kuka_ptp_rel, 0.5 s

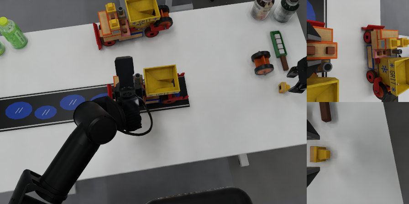R joints -76 -55 116 -56 151 1 -52, 468 -481 60, 3 17 -98, -98 18 0, 46. L joints -29 23 -43 -98 81 44 67, 519 69 139, 65 -2 -76, -3 -100 0, 31. Camera 140 51 1113, 30 -5 -95, -16 -99 0

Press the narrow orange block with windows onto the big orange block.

R: GRIP(45.2)
L: PTP_REL {A1 0.03, A2 -0.07, A3 -0.02, A4 0.14, A5 -0.16, A6 -0.04, A7 -0.13}
L: GRIP(0.0)
